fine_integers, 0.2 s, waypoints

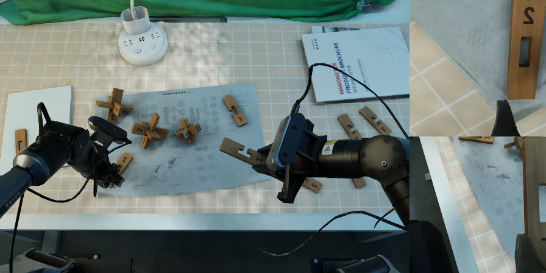R 191 -101 240, 21 66 -72, 95 -32 -2, 25. L 213 232 64, 3 -3 -100, -51 -86 1, 43. Camera -21 -4 855, 38 1 -92, 2 -100 0
19087,-10067,24024,-20875,-14889,-8207,2466,21272,23222,6434,30083,-8165,632,4289

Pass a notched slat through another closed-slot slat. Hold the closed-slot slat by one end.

19077,-10065,24010,-20873,-14894,-8202,0,20095,23748,7546,29319,-7945,2931,4382
